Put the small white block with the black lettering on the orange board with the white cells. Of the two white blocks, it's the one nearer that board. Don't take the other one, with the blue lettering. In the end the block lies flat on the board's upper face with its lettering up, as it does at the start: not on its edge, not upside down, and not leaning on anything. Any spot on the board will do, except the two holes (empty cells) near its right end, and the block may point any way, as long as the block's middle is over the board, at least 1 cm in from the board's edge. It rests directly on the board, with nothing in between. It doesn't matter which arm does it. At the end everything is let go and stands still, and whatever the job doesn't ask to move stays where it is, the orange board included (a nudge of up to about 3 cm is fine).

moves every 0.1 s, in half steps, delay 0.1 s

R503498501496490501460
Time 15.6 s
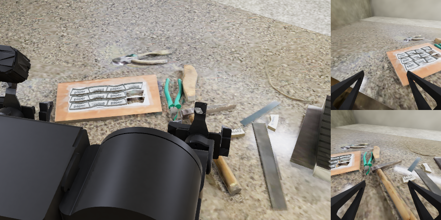C547 R517687410518538591598497482099e504682290 L407686432520537591598498479099e371682316

R508494504492482501460
R525488504490476495465
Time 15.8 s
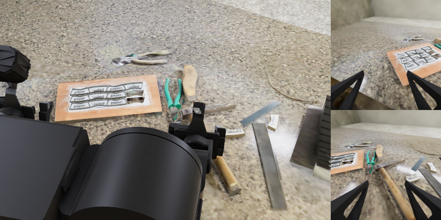C547 R514688410511541591599499488075e506681290 L407686432520537591598498479099e371682316

R529482511490470497485
R536486512488470496500
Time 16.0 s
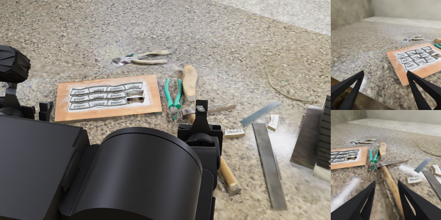C547 R515687410497545589600500503049e516679290 L407686432520537591598498479099e371682316

R540494511485470495500
R536496510485468495500
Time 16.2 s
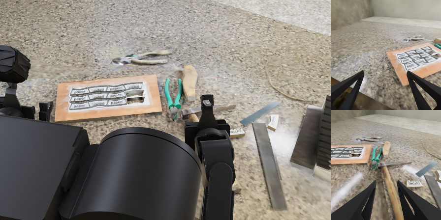C547 R517686411486550586599500516049e525676293 L407686432520537591598498479099e371682316

R538498510485470493500
R534500511485470493500
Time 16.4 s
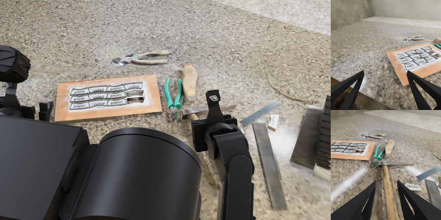C547 R520685411478554581596499527049e533672295 L407686432520537591598498479099e371682316

R525504510485466493500
R527506509484468491500
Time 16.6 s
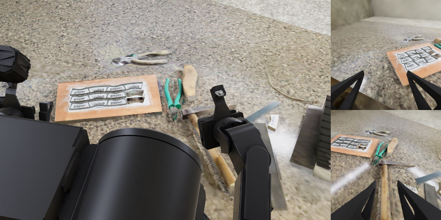C547 R521685411470557576593499537049e539668298 L407686432520537591598498479099e371682316

R531506510483470489500
R527504511486468490500
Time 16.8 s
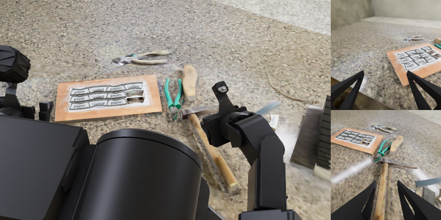C547 R522685412463562569587499549049e545663302 L407686432520537591598498479099e371682316

R527506511486468490500
R531508510485468488500
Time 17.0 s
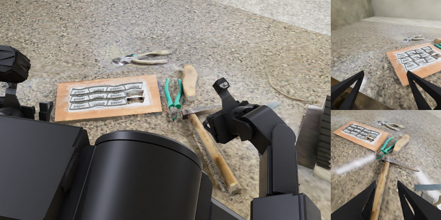C547 R524685412454567558578498563049e551657309 L407686432520537591598498479099e371682316

R531508510485468488500
R532506512485470488500
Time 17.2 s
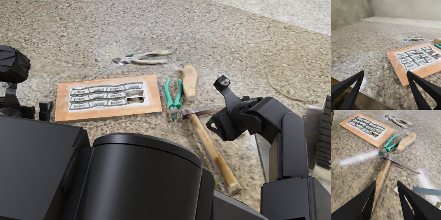C547 R525686413450572549568498573049e555652315 L407686432520537591598498479099e371682316

R531506510486470486500
R531508508488470485500
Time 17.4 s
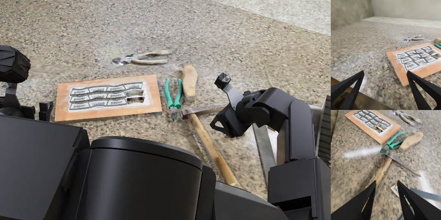C547 R527686413448576539558499581049e557648322 L407686432520537591598498479099e371682316

R531508508488470485500
R531510510488472485500
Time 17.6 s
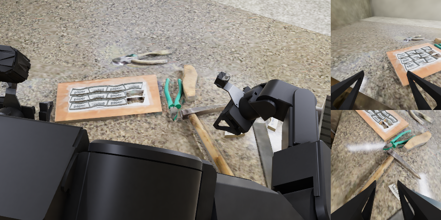C547 R529686413447580529547499588049e558643328 L407686432520537591598498479099e371682316

R528508513491472486500
R520508514493470488500e494458566
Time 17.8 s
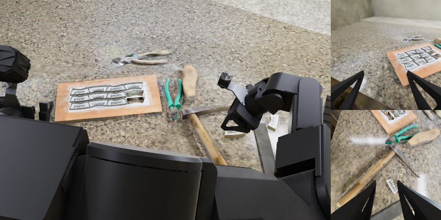C547 R534687413450584521536499593049e558639334 L407686432520537591598498479099e371682316

R510506516494468489500e509424567
R515500512495466485500
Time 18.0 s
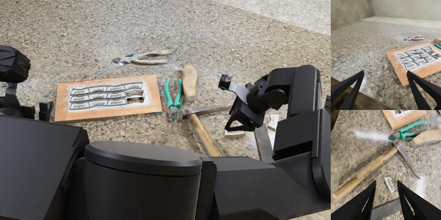C547 R533689414449585515528500596049e558635339 L407686432520537591598498479099e371682316

R524500508496466478500
R513496502498480488500
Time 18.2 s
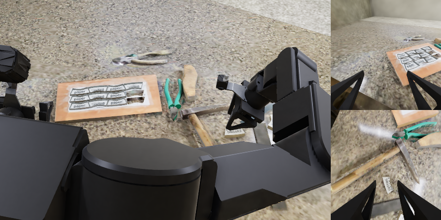C547 R535689415452587508517500599049e559627346 L407686432520537591598498479099e371682316

R512504498498478484500
R509506501500474487500e500432536
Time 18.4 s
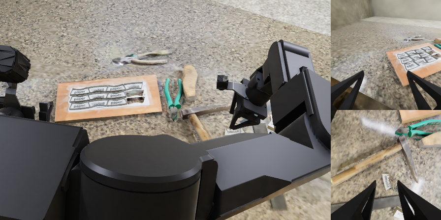C547 R535690416454589504508500600049e559620350 L407686432520537591598498479099e371682316

R517504500498476484500e496434536
R518500502500476483500
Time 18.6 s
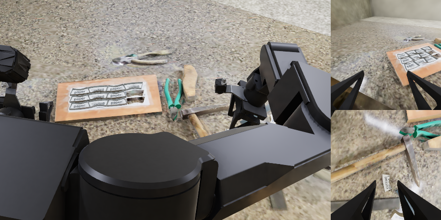C547 R536691416458591500501501600049e558616353 L407686432520537591598498479099e371682316

R513512500503474484500
R500512494498480490500
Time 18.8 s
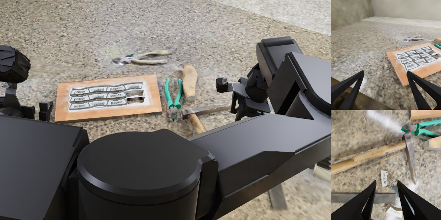C547 R539692416464593497492500600049e558612355 L407686432520537591598498479099e371682316

R497500499501490496500e497486510
R496492508
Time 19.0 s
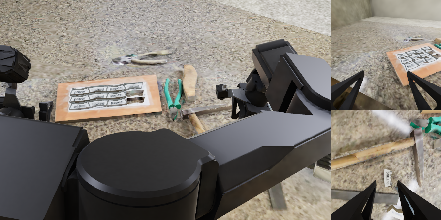C547 R539693415465594495489501599049e557611356 L407686432520537591598498479099e371682316

R493492505
R495496504
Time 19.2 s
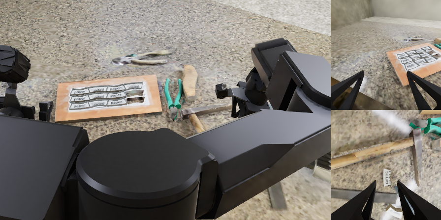C547 R539693415466594495489501599049e557610357 L407686432520537591598498479099e371682316

R495496504
R499496503
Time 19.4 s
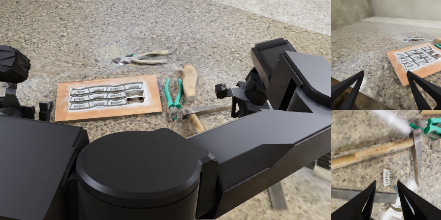C547 R539692415466594495488501599049e557610357 L407686432520537591598498479099e371682316

R499496503
hold
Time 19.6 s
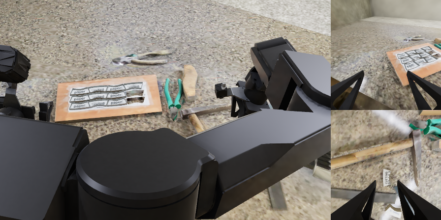C547 R539692415466594496488500599049e557610357 L407686432520537591598498479099e371682316

hold
hold
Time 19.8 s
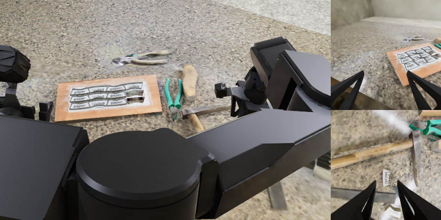C547 R539692415466594496488500599049e557610357 L407686432520537591598498479099e371682316

R498514501
R496528499500502500500
R496536495
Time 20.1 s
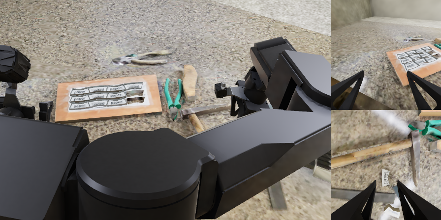C547 R539692416466594497487499599049e557610357 L407686432520537591598498479099e371682316

R495538493496504501500
R500526494
